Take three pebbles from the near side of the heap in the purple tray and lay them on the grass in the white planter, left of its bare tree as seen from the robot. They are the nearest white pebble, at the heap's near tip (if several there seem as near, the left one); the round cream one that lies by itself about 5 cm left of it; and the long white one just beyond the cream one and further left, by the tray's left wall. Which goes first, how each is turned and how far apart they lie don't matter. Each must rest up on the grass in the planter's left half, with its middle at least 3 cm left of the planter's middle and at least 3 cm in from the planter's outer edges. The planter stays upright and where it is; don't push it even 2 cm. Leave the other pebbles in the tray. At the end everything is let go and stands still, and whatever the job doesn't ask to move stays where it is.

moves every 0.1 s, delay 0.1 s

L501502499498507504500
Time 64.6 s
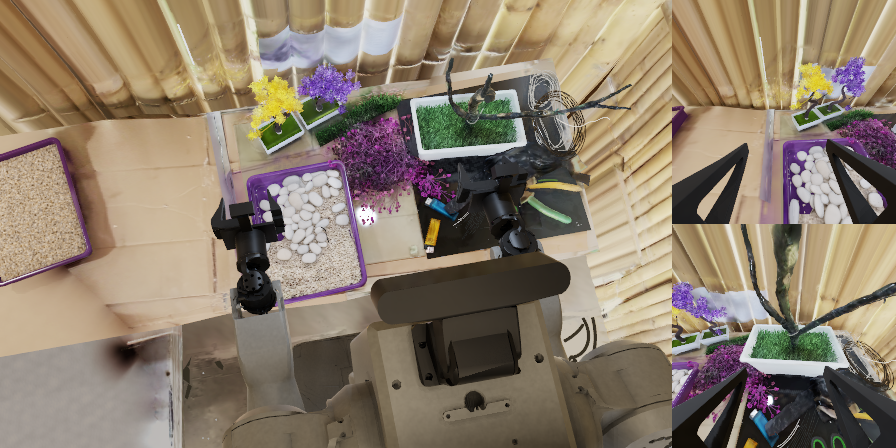C576 R573792355483535592598502517089e596782197 L453791335483534593598500518089e484783178

L501504497496513509495
L500506496494516513490
L498507495494516513493
L499507495494516512493
L499506495494516512495
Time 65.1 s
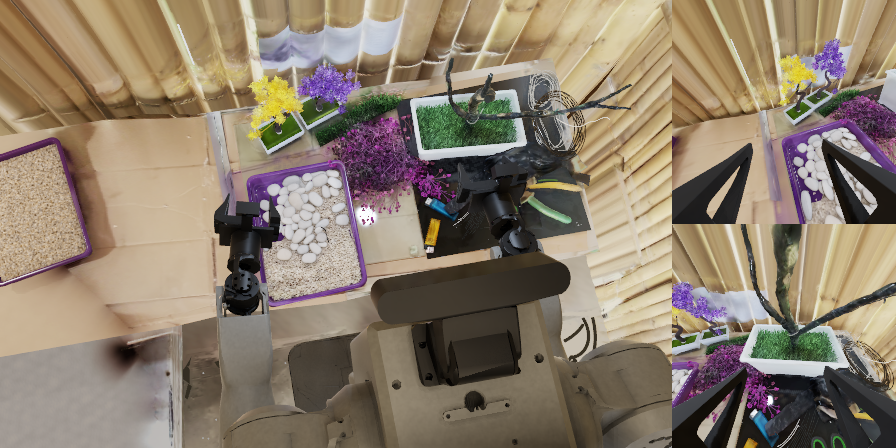C576 R573792355483535592598502517090e596782197 L455793334500538592599514494078e467781176

L499506496494516512492
L500506496495516512495
L499506497495516513492
L500505498495516513495
L500504498496516512492
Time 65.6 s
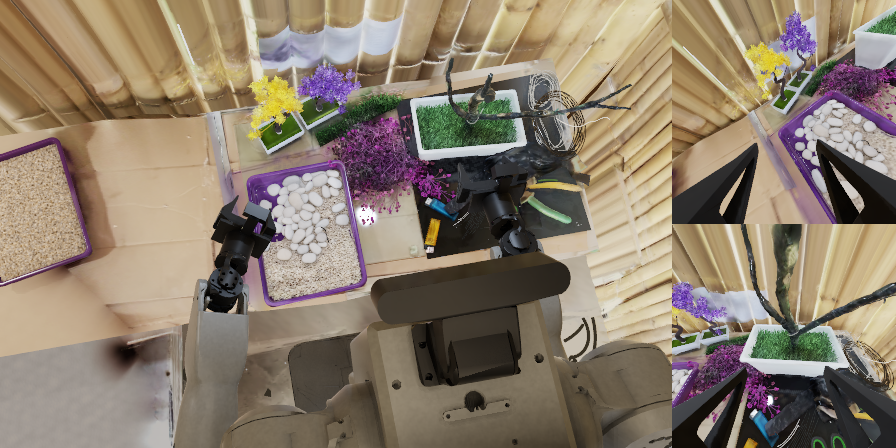C576 R573792355483535592598502517090e596782197 L456797332518550585588530464065e443775177

L499503499496516512495
L499504498495517512492
L499503498495517512495
L498502499496516513492
L499503499496516512495
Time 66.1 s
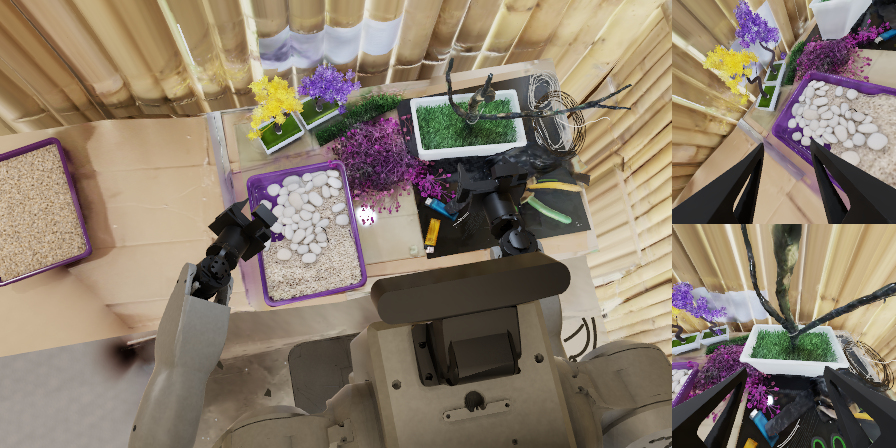C576 R573792355483535592598502517090e596782197 L458800330532563571564541435051e419765185

L500504499496516512492
L498503500497516512495
L499502500497517512492
L499503500496516512495
L498502501496516512492
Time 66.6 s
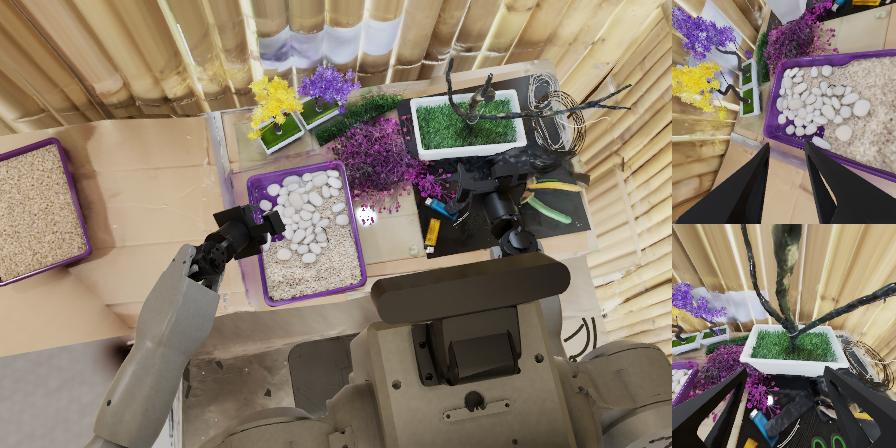C576 R573792355483535592598502517089e596782197 L460803327538574556537543418038e405757194

L498501502497516512495
L498501503497516512500
L499501503497516511500
L500500503497516511500
L500501503497516511500
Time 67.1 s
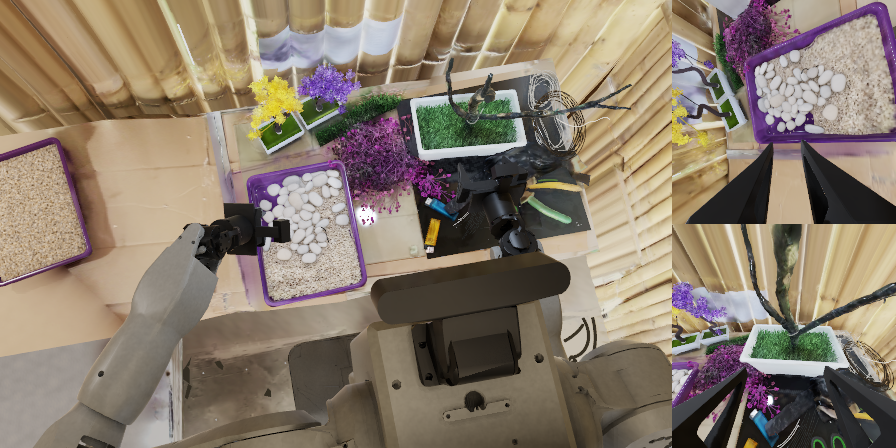C576 R573792355483535592598502517089e596782197 L461807325536586537502538408032e396751206

L501501503497516511500
L501501504498516510500
L501501504498516510500
L502502503497516510500
L503502502497516510500
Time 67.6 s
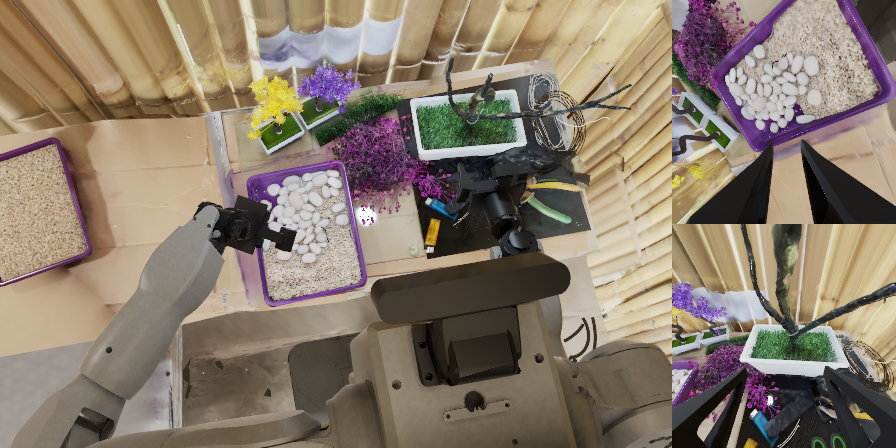C576 R573792355483535592598502517089e596782197 L461810323527594519468527409032e395750217

L505502503497516510500
L505503502497516510500
L506503503497516510500
L506503503497516510500
L506503503497516509500
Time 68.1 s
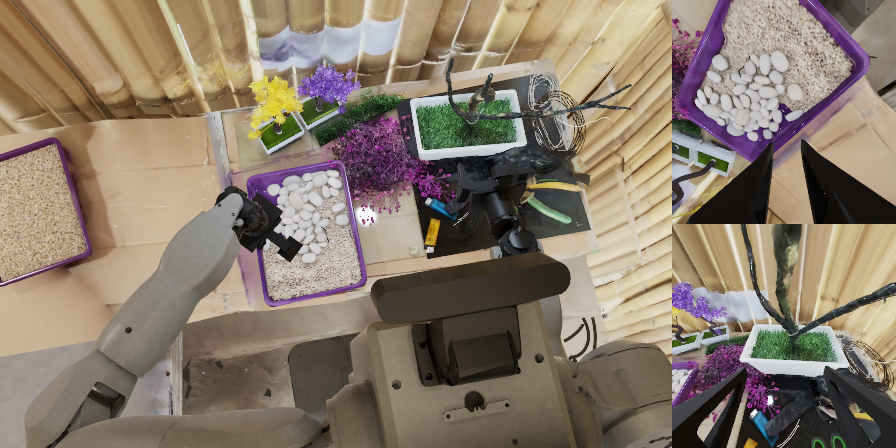C576 R573792355483535592598502517089e596782197 L462813321512599504439510422032e397753227

L506503503497516509500
L505504502496516510500
L505504502496516510500e502498526
L506504503497517509500e500494527
L502502505497518510500
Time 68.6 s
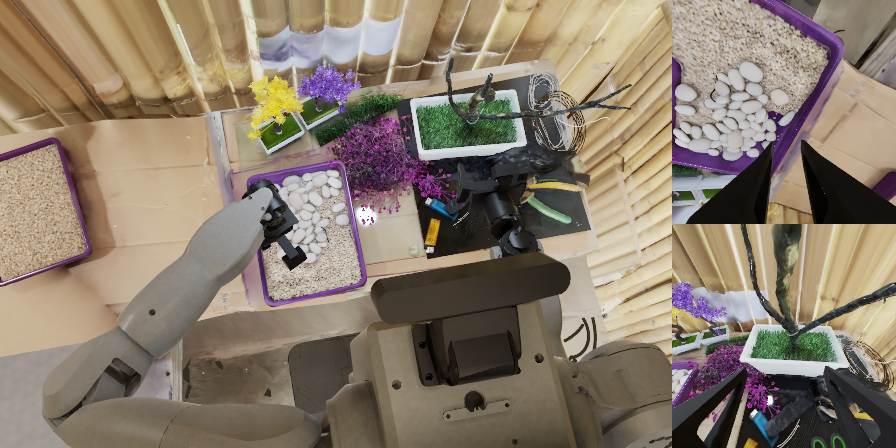C576 R573792355483535592598502517089e596782197 L464817318494600493419491443032e400756237

L499500507497516511500
L503502505497516510500e503495526
L507505501496517509500e501491528
L502512501497515508500
L497515506499511507500
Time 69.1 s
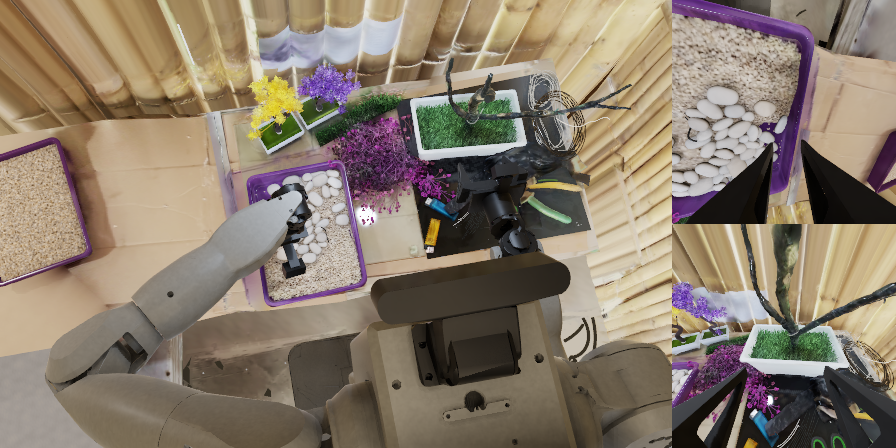C576 R573792355483535592598502517089e596782197 L463821317474596489409472470032e401754248

L499518502499507505500e501495514
L503515495498505502500e497490515
L501509501500503501500
L496502511502502501500
L497506506
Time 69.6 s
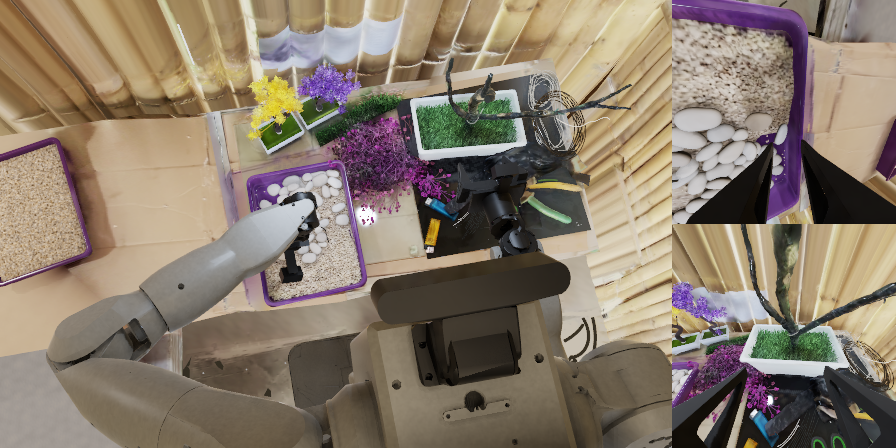C576 R573792355483535592598502517089e596782197 L462828317466593490409464481032e401751253

L500509500500502500500e497490511
L501509498e496488513
L500506503500502501500
L496501510
L499503506501501501500
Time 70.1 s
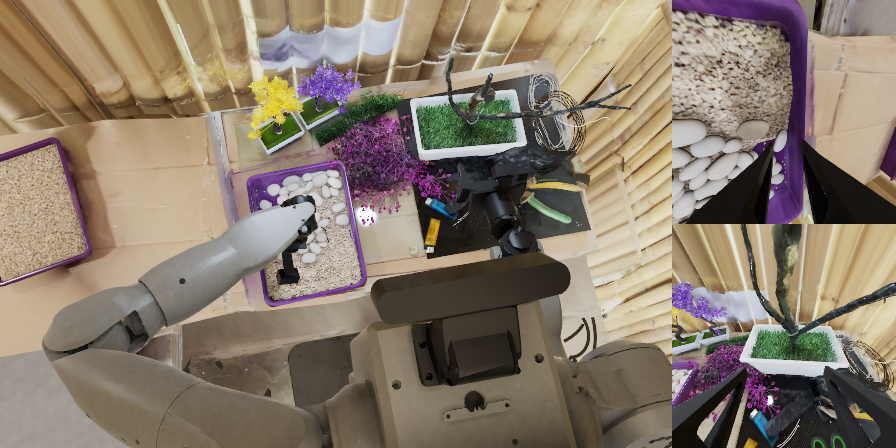C576 R573792355483535592598502517089e596782197 L460832316464593490409462484032e400749257

L503504500e499494507
L504503499e498494507
L503499503
L502496507
L503498504
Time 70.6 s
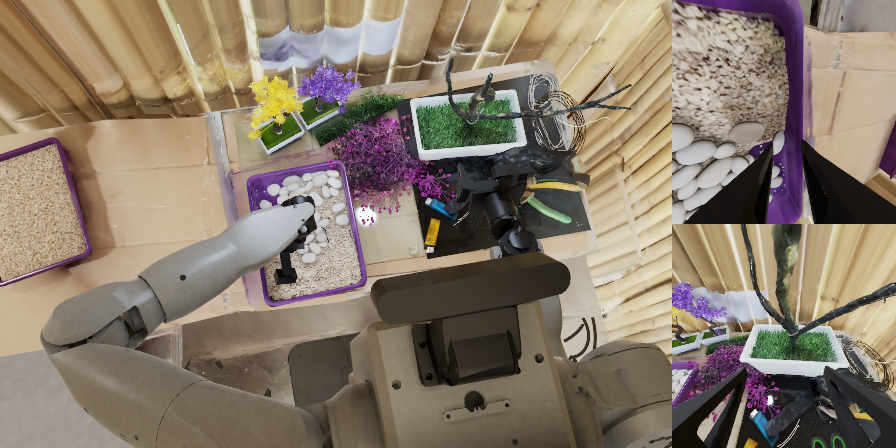C576 R573792355483535592598502517089e596782197 L459833316462592489409461486032e400747258

L504500501
L503500501
L502500501
hold
hold
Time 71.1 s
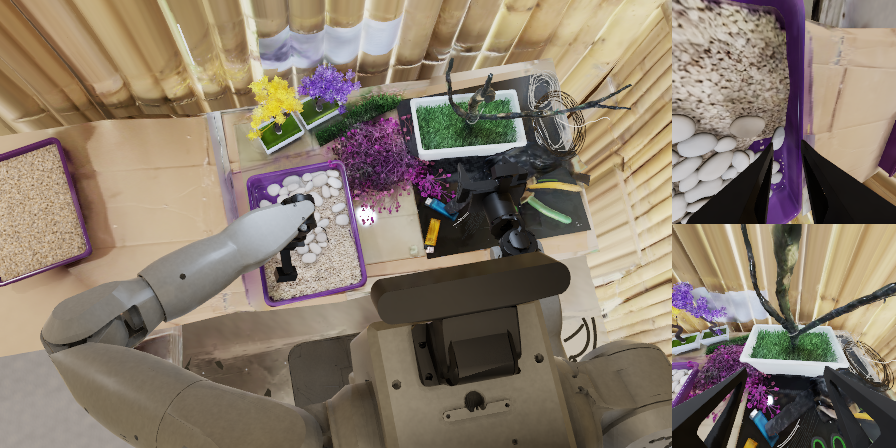C576 R573792355483535592598502517089e596782197 L460832317463592490409461485032e400747259

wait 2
L502501502501501500500
L504502504
L504502503
L504502503500502499500e500493512
L503503504e500491513
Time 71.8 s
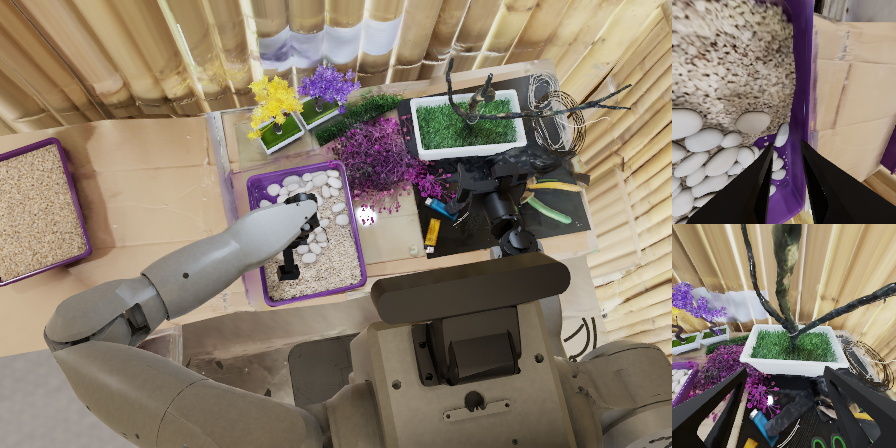C576 R573792355483535592598502517089e596782197 L461833318463593492408462486032e401747260

L501499508
L499500510
L498504503
L497505500
L497506499
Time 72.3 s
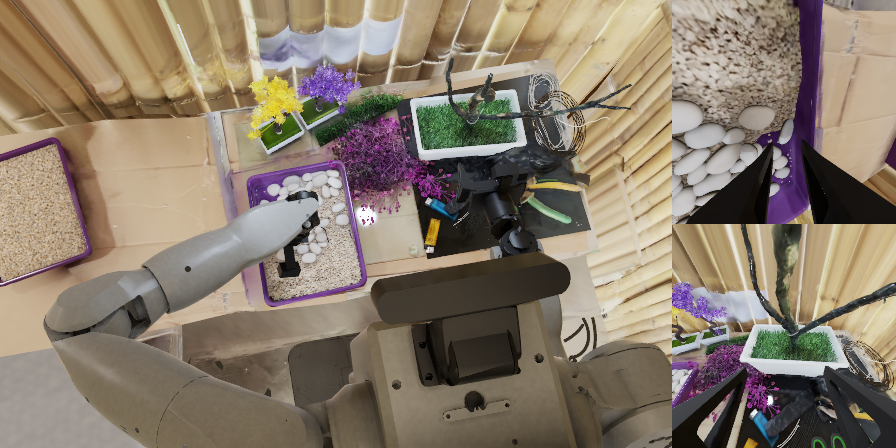C576 R573792355483535592598502517089e596782197 L462834320463593493408463486032e401746263

L497508498
L497507498
L497507497
L498508497
L498506497
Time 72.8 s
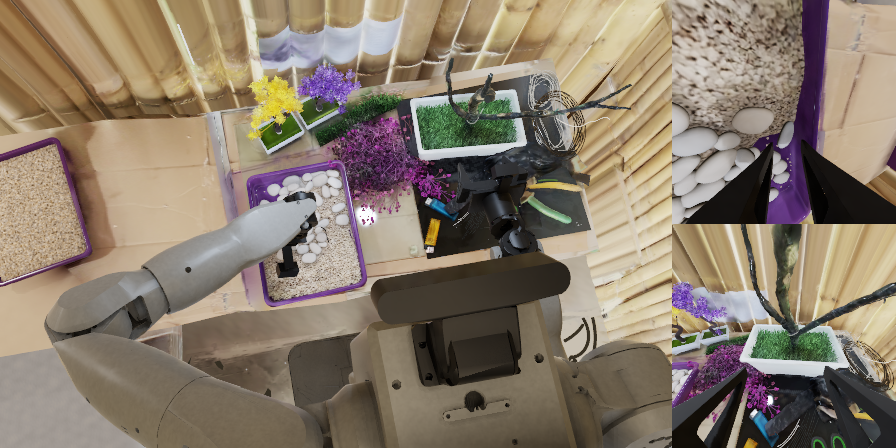C576 R573792355483535592598502517089e596782197 L460837321464593493408463485032e401746263

L498507497
L499508498
L499507498
L498506497
L498507497
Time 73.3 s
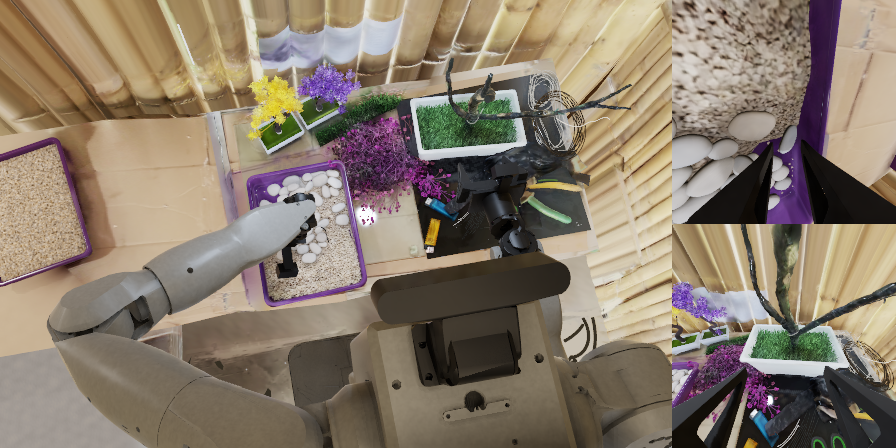C576 R573792355483535592598502517089e596782197 L460839321464593493408463485031e402747263

L498508497
L498508497
L498507496
L498508496
L498509496
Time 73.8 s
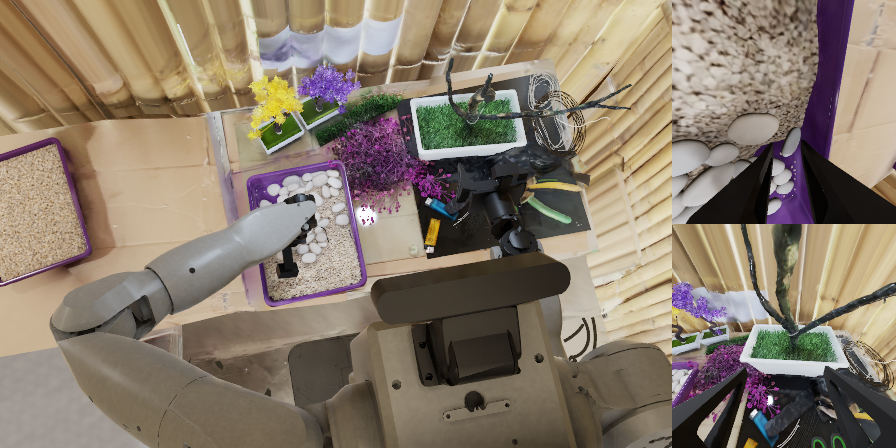C576 R573792355483535592598502517089e596782197 L460841321464593493408463486031e402748263

L498511495
L498512494
L498513493
L500500500500500500500
L500500500
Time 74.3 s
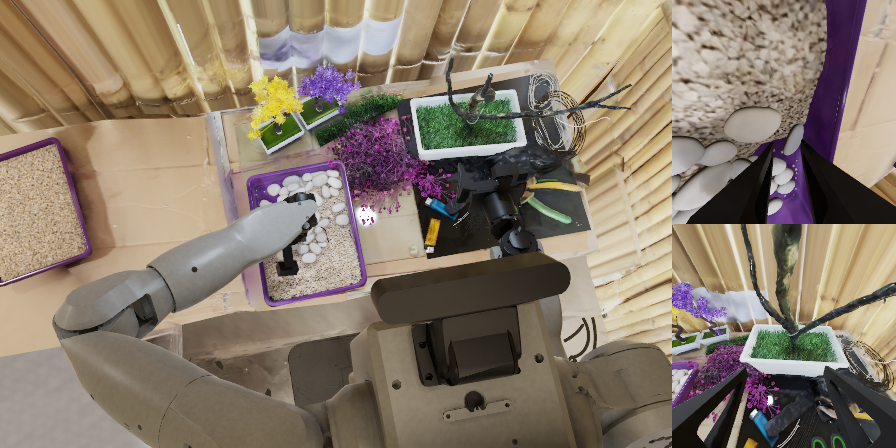C576 R573792355483535592598502517089e596782197 L460842323463593495408463485031e403748263

L500502499
L499502498
L501504499501500492500
L502505499503500485500
L503508498504500479500
L501508498503500480500
L501508500503500485500
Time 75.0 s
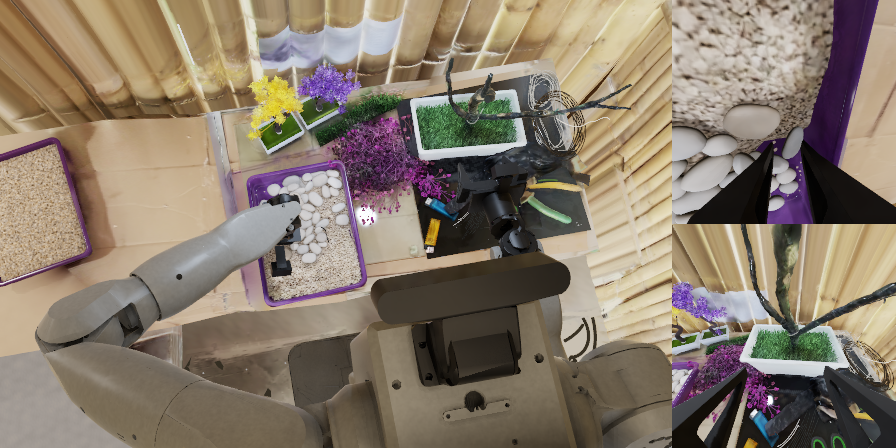C576 R573792355483535592598502517089e596782197 L461843323482598499403482485031e398745258

L501507502502499488500
L500506503502499494500
L500506504
L499506502501499500469
L499506502501499500470
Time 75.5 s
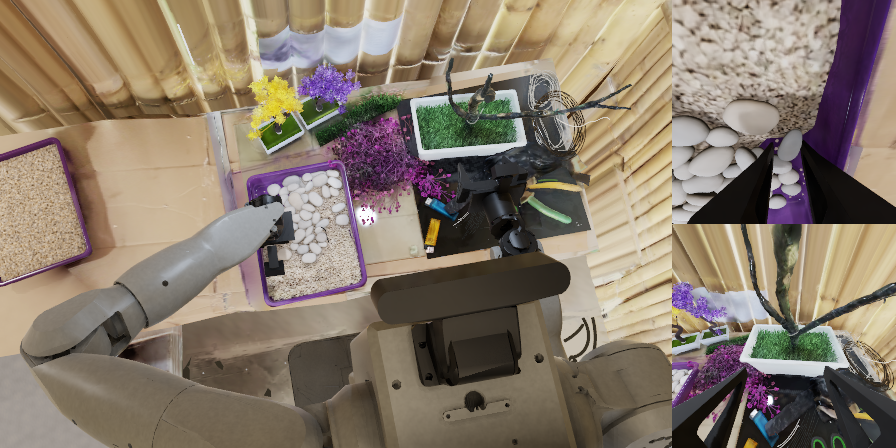C576 R573792355483535592598502517089e596782197 L462843324497600501401497485024e395743254

L494505502500499502483
L494505501500499502483
L494505501501499502483e501504496
L495498502e500502496
L497493500
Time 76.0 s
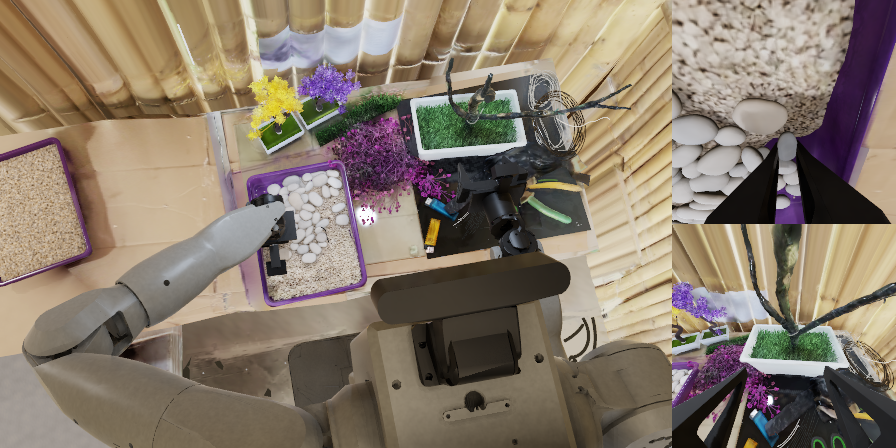C576 R573792355483535592598502517089e596782197 L463843324497600501401497485018e395743254

L500477501
L504464501
L503472504
L499488505
L497500500
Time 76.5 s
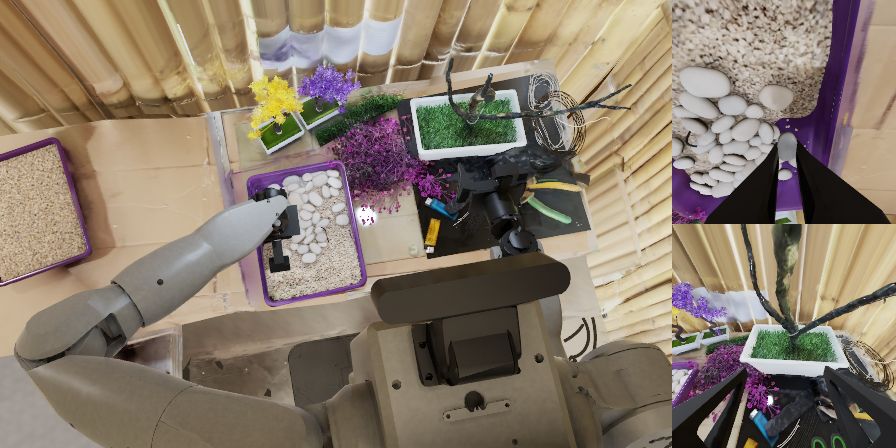C576 R573792355483535592598502517089e596782197 L465833326496600502401497485018e394741254

L497504495
L497503496
L497502497
L498501498
hold
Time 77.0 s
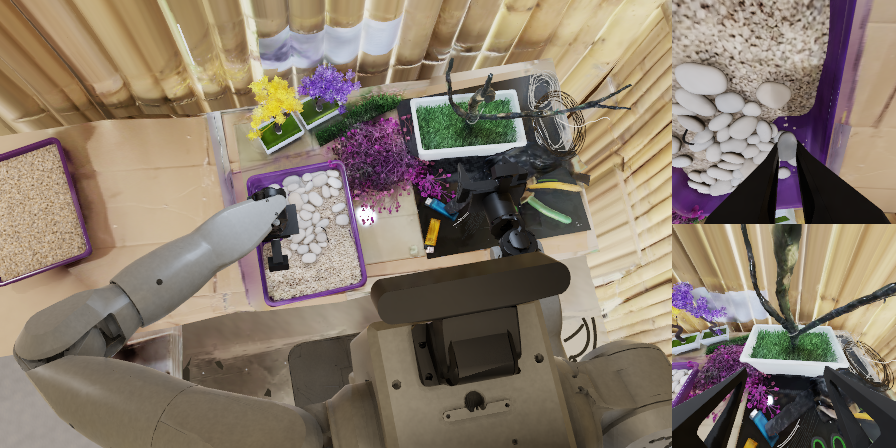C576 R573792355483535592598502517089e596782197 L464833325496600502401496484018e393740254

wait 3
L508486506501508498490
L517472513503516497490
L524462520505519496490
L526458526506519495490
L530461527506520495490
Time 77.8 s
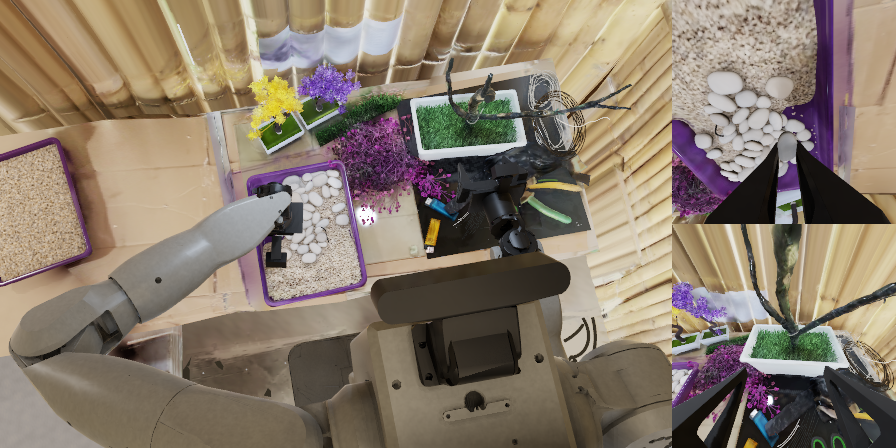C576 R573792355483535592598502517089e596782197 L469825328499600504400499504018e393738257

L533464527506520495490
L534470526505519495490e507486532
L533475524504518496490e508482534
L523480521504514498490e506481530
L525480525505514497490
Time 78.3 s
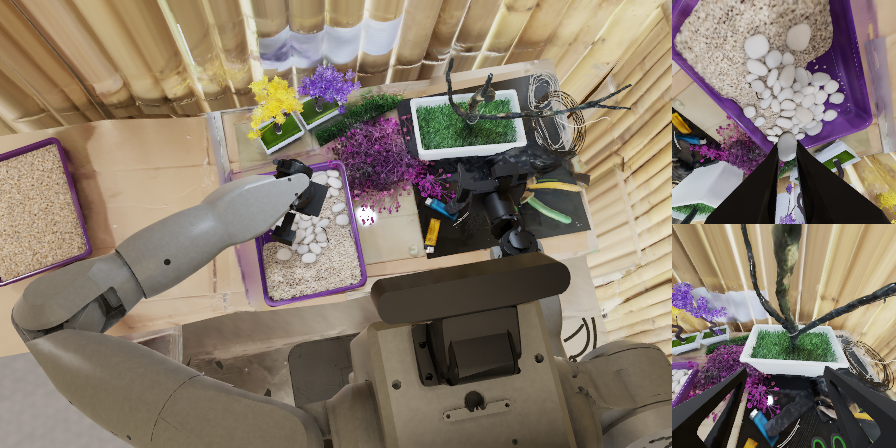C576 R573792355483535592598502517089e596782197 L484812339510599509408505538018e395732269

L528482526505517496490
L517490516503511498490e507485522
L521491516503510498490e509483526
L526488522504513497490
L525488525504513498490
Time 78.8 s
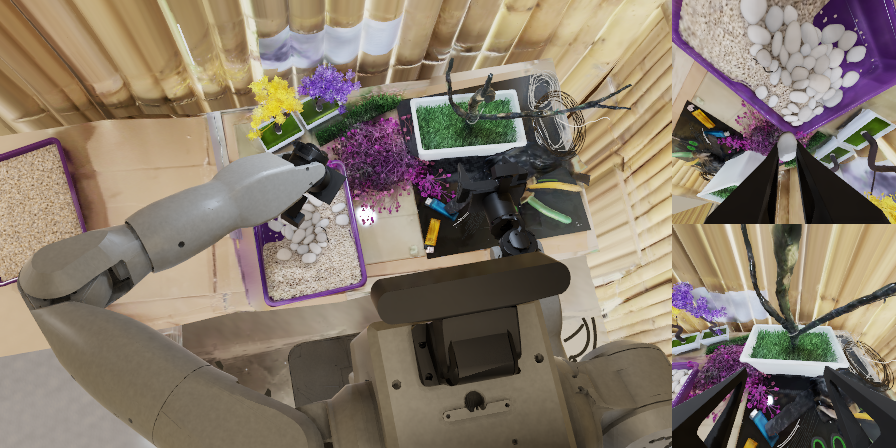C576 R573792355483535592598502517089e596782197 L493809346517598511417508555018e399727279

L530488524504513497490
L531489524504514497490
L528492522504513498490
L530492521503513498490
L531490524504514497490
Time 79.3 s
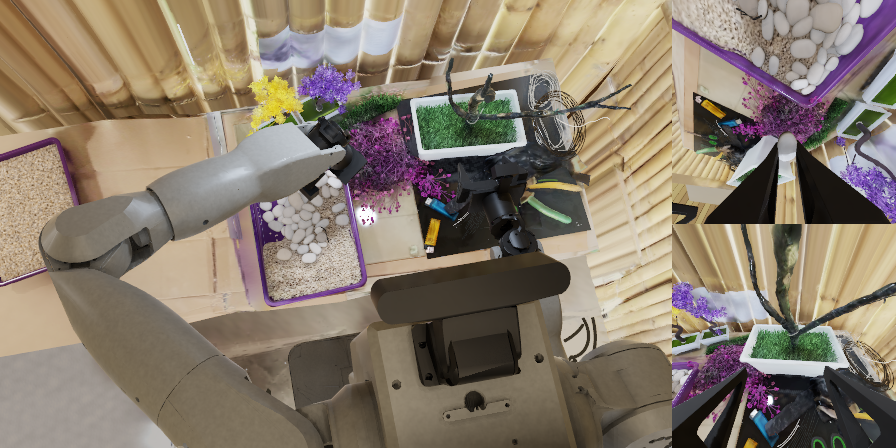C576 R573792355483535592598502517089e596782197 L506805356524596512432508573018e407721292

L529490524504513498490
L530489523504513498490
L532490523504514497490
L528491521504513497490e522497518
L530491520504514497490e523500517
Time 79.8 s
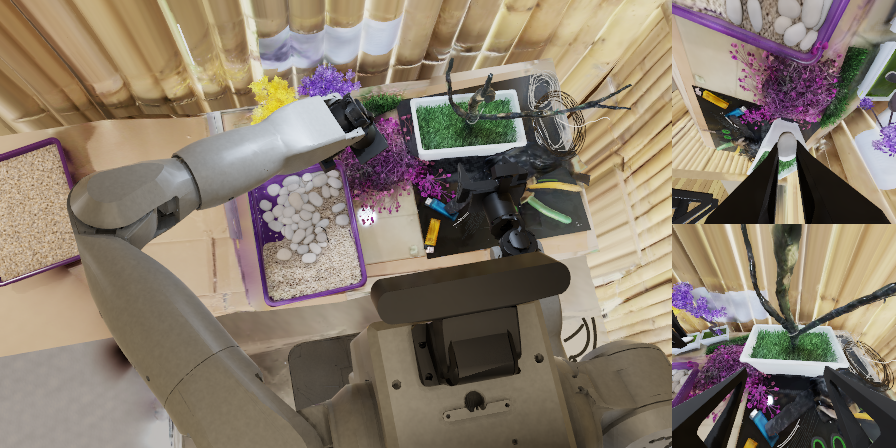C576 R573792355483535592598502517089e596782197 L519802367531595511452505587018e417716303

L533496517503516496490
L534504514503515498490
L536500513503512498490e530503517
L534496513503510498490e526507513
L527498509501508498490
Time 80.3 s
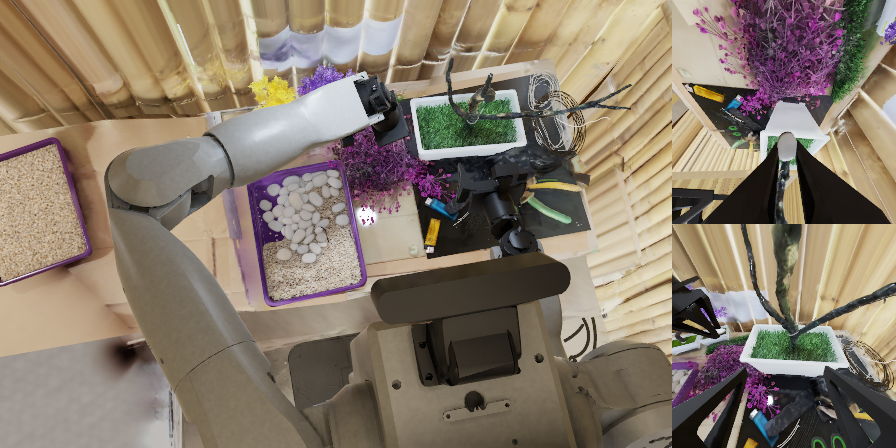C576 R573792355483535592598502517089e596782197 L533802375537593509473502596018e429715311

L514503502500504499490
L512503500500504499490
L511502502501504499490
L512502503501504499490
L513500501501504499490
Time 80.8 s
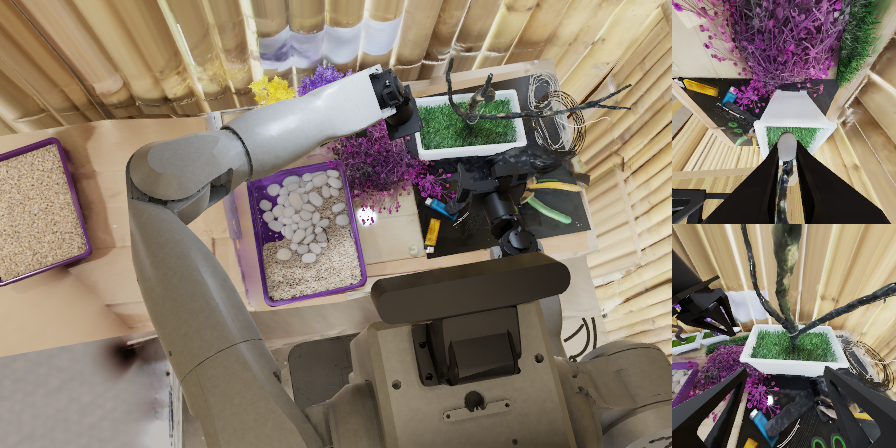C576 R573792355483535592598502517089e596782197 L540803378539592507480501598018e435717314

L512499501500504499490
L510500502500504499490
L509500503501504499490
L509499503501503500490
L507498501
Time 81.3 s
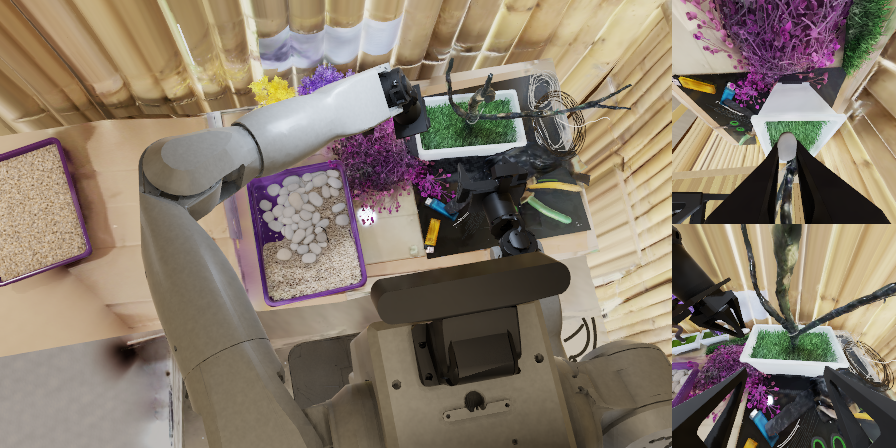C576 R573792355483535592598502517089e596782197 L544804378541591505486501599018e439717316

L505497500
L502497500
L501498500
L501498500
L501498500
L501498500
hold
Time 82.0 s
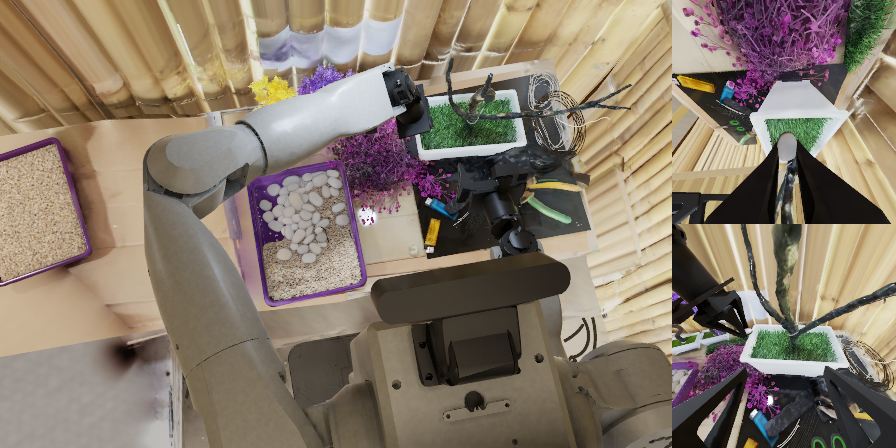C576 R573792355483535592598502517089e596782197 L545804378541591505487500599018e440717317

hold
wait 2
L508505500501501499490
L516511500
L523516499
L524519496500502499490
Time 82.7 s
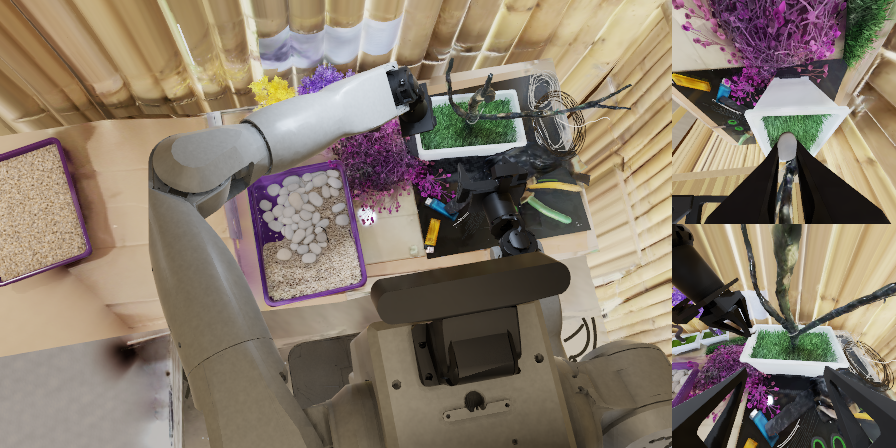C576 R573792355483535592598502517089e596782197 L548805379541591506488499599018e443718317

L519515496
L513513499
L510512501
L507512501
L506510500
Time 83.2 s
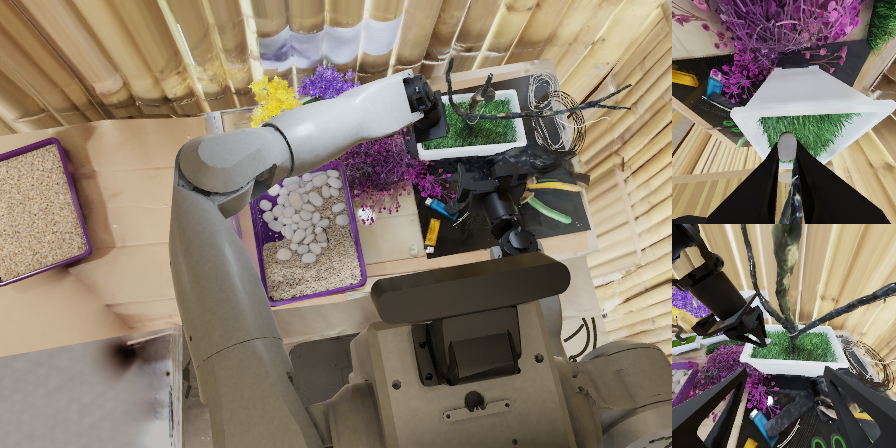C576 R573792355483535592598502517089e596782197 L556811379542591505490499599018e450722318

L505507498
L505507499
L504507501
L504508501
L504509499
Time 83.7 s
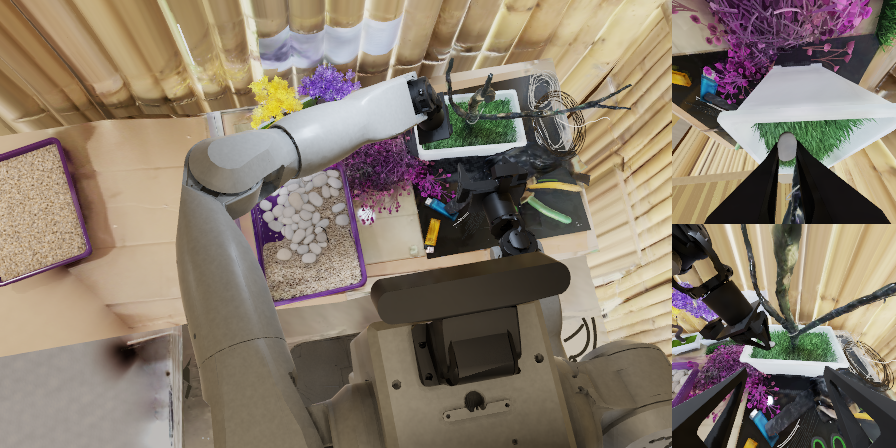C576 R573792355483535592598502517089e596782197 L558814379542591505490500599018e453724318

L503507499
L502505500
L501502500
hold
hold
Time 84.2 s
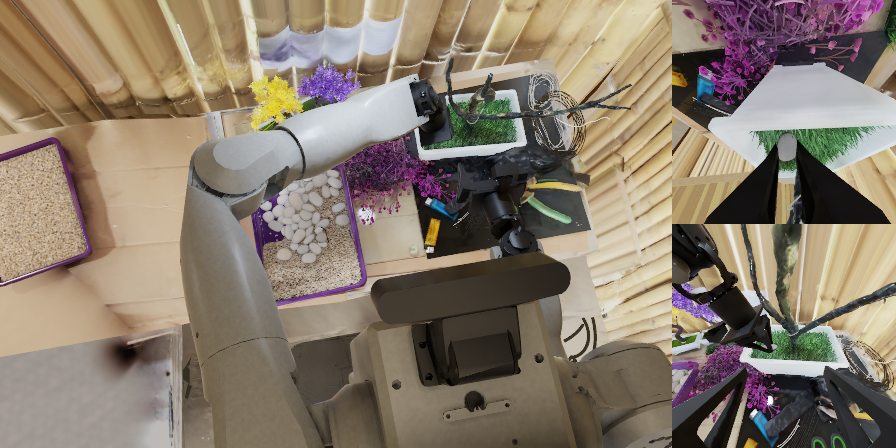C576 R573792355483535592598502517089e596782197 L559816379542591505490500599018e454725318

hold
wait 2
L500501500500500500514
L500501500500500500513
L500501500500500500511
hold
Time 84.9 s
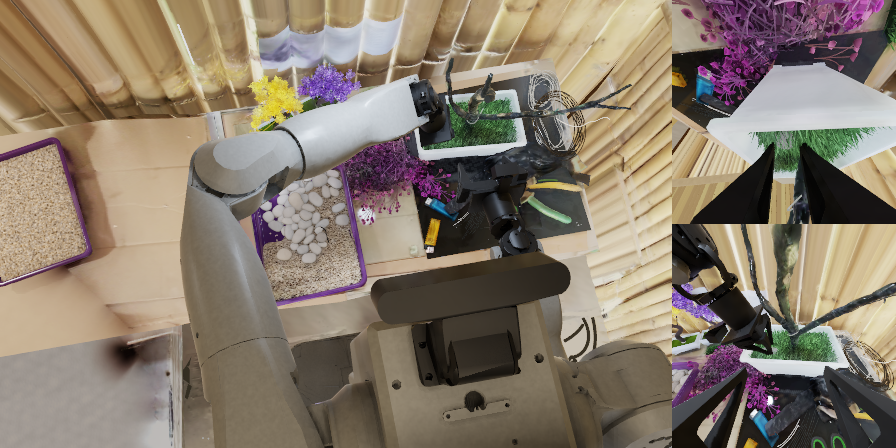C576 R573792355483535592598502517089e596782197 L559816379542591505490499599029e454725318

hold
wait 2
L493490499
L486480499
L472473500499499500500
L459469506
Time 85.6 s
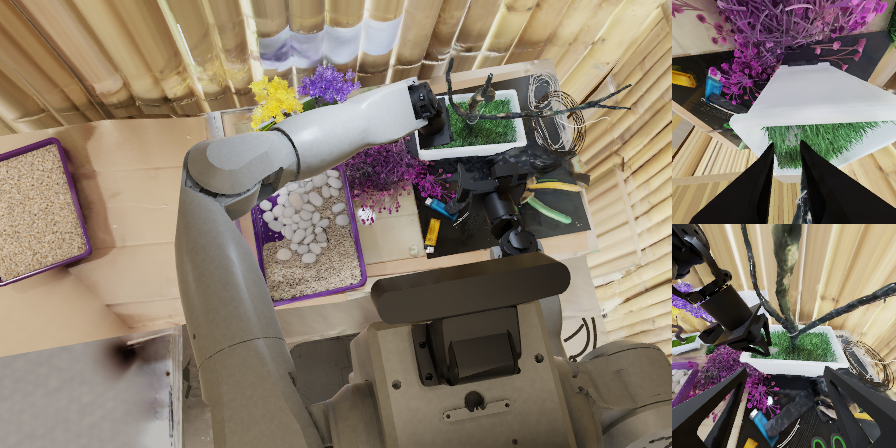C576 R573792355483535592598502517089e596782197 L557814376543590504491500600029e450723318

L455473505499495501508
L457479502498492501508
L465484497498492500500
L465490491497492501511
L464492488496491501510
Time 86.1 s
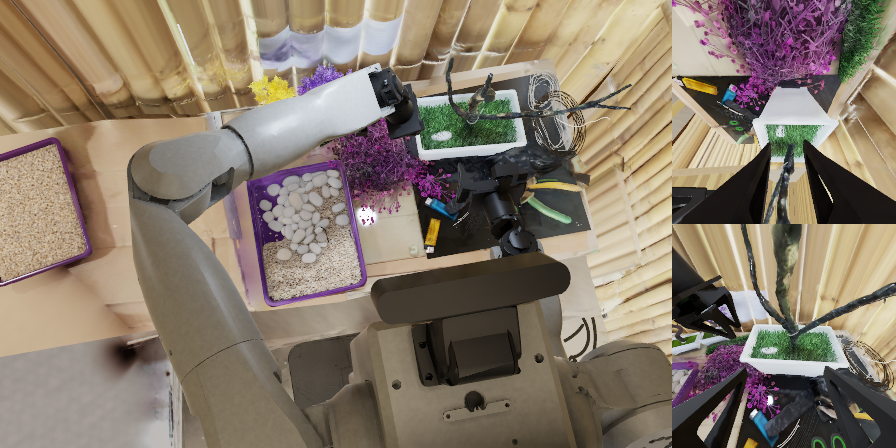C576 R573792355483535592598502517089e596782197 L539803377541591506481502598039e433717313

L463492487496490501506e465505478
L463495486496487501500e465512474
L465502480495484501500
L469509471494484501500
L470512468493485501500
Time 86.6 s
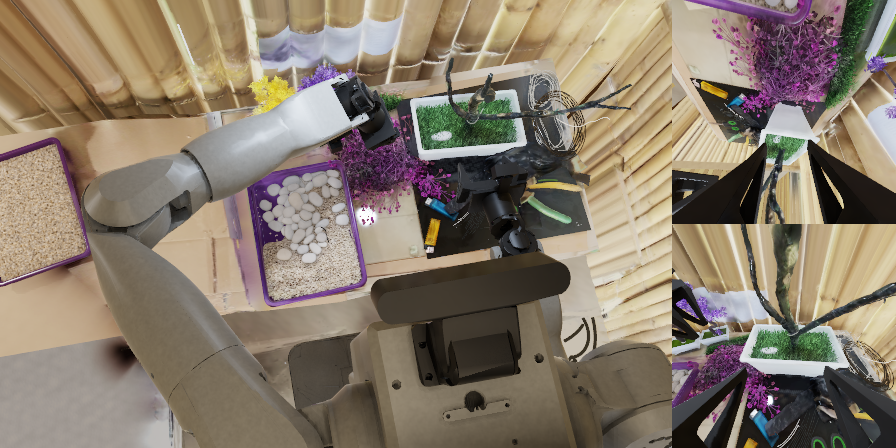C576 R573792355483535592598502517089e596782197 L523800371538592510460507591046e419720303

L476510472494489501500
L476507475495489501500
L474506475496487501500
L477504474495488500500
L472506476496488501500
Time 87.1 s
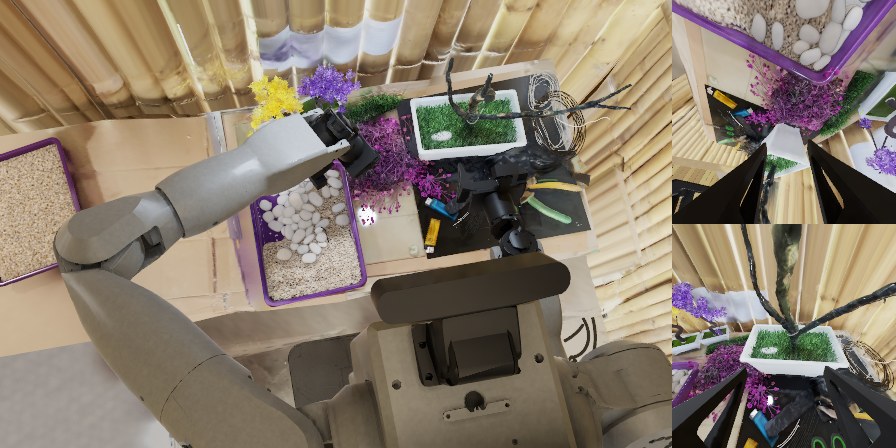C576 R573792355483535592598502517089e596782197 L512804358534593510441514579046e408727290

L471507475496488501500
L474508472495488501500e479498475
L474508472495488501500e480495476
L473504476496487501500
L476501479497488500500
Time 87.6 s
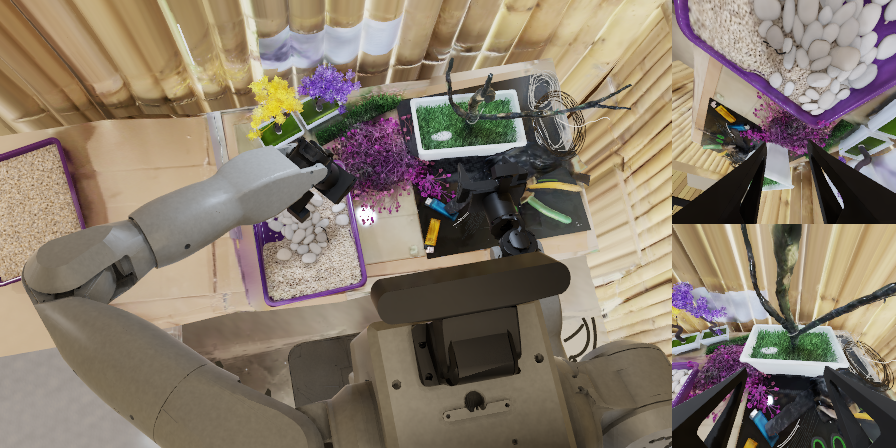C576 R573792355483535592598502517089e596782197 L499808345529595509425517564046e399727278

L473505476496488501500
L473508473495487501500
L476506473495488500500
L474506474496488500500
L473506474496487501500
